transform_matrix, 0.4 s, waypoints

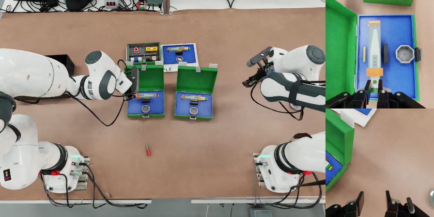R 351 -384 188, 25 19 -95, 58 -81 0, 42. L 324 191 96, 0 -28 -96, -100 -1 1, 16. Camera -99 25 1034, 35 1 -94, 0 -100 -1
right matrix: 0.773 0.582 0.252 0.351 0.552 -0.813 0.185 -0.384 0.313 -0.004 -0.950 0.188; gripper: 0.042
left matrix: 0.016 -1.000 -0.005 0.324 -0.961 -0.014 -0.275 0.191 0.275 0.009 -0.961 0.096; gripper: 0.016

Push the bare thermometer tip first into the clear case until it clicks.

right matrix: 0.984 0.138 0.115 0.414 0.136 -0.990 0.022 -0.510 0.117 -0.006 -0.993 0.150
left matrix: 0.001 -1.000 0.000 0.336 -0.962 -0.001 -0.275 0.183 0.275 0.000 -0.962 0.088; gripper: 0.000
